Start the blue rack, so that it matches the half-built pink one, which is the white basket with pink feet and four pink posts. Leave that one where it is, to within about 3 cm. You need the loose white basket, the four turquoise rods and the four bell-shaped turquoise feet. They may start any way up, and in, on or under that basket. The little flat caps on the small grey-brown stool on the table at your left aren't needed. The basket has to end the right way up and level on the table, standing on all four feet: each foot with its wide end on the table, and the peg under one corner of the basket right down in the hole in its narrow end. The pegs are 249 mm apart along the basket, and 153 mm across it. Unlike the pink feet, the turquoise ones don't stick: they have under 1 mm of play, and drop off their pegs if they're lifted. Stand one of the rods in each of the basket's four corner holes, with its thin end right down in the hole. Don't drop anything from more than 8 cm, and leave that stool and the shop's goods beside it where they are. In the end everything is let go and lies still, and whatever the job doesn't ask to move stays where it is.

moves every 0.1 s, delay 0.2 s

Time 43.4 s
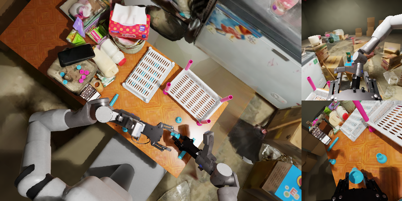C583 R530761239435548559573563529035e573682134 L521697235591509459459509409059e384721252

R510496515507506516500
R508497513506505514500
R507498511505504511500
R506498509504503509500
R503500505503502505500
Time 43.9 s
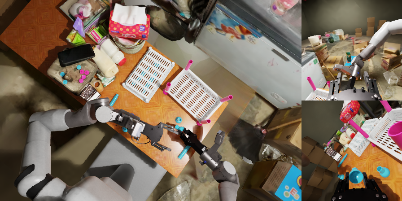C583 R535757247432521570556577531035e571690139 L521697235591509459459509409059e384721252

R502500504502501504500
R503498505502501505500
R504498507503502506500
R503498506503502506500
R503499505503502506500
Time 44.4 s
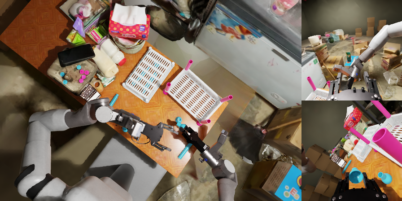C583 R537756250433509573548581534035e569695142 L521697235591509459459509409059e384721252

R503499504502502504500
R501501502
hold
hold
hold
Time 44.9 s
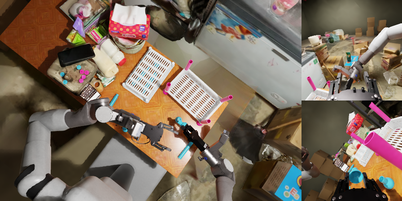C583 R538755252434502575543583535035e568698144 L521697235591509459459509409059e385722251

L501500501498500500500e500502498
L504502505490498500500e502507493
L508506511480496500500e504515485
L512513517472494500500e506521476
L514520523464492501500e508525469
L514531528458491503500e509527461
L512543531454489504500e508527454
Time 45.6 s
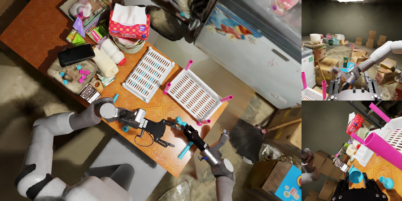C583 R538755252434502575543583535035e568698144 L524699240593496464464479409059e387728244

L509556530451488505500e507524449
L505568525451488506500e507520446
L501576519452488507500e507515445
L497578510455489507500e506510447
L494575501460491506500e505506452
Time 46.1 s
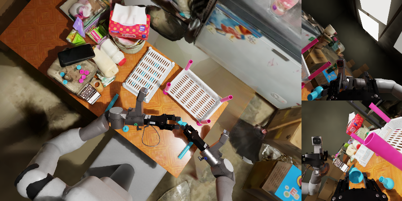C583 R538755252434502575543583535035e568698144 L529723254598484494483414452059e391739222

L492566495466492505500e504502460
L493552493474494504500e503500469
L495532495484496503500e502500481
L497514498494498501500e500500492
L499504499
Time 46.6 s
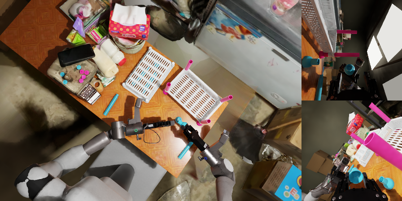C583 R538755252434502575543583535035e568698144 L527754254599495515494401508059e393742202

hold
hold
hold
L510501502e507502505
L529499507499499501500e521504516
L535496508e525504520
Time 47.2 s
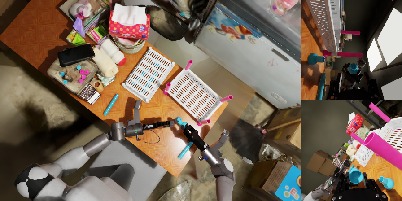C583 R538755252434502575543583535035e568698144 L527756254599496516494401511059e394742201

L521494503e515502512
L506498501
hold
hold
hold
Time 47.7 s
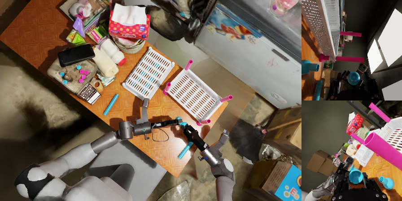C583 R538755252434502575543583535035e568698144 L536755256598496517494401511059e400743206

L500500500500500500494
L500501500500500500494
L500500500500500500488
L500500500500500500488e495499510
L500499500500500500488e494499511
L500500499501501501488
L500499500500500500488
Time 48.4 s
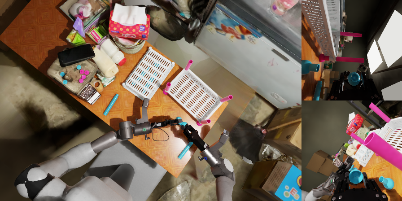C583 R538755252434502575543583535035e568698144 L536756256598497517494401512044e400743207

L500499501500500500488
L500499500500500500488
L500500500500500500488
L500501500500500500488
L499502500500500500489
